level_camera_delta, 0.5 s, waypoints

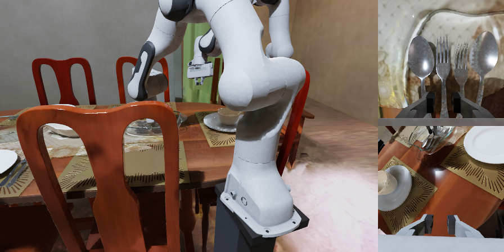R 65 304 1365, -5 94 -34, -68 22 70, 22. L -183 422 999, 14 99 2, -15 0 99, 24. Camera 465, 0 40 91, 100 0 0

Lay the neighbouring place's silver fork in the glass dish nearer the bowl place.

R500500500500500500501 L492415499500500500499
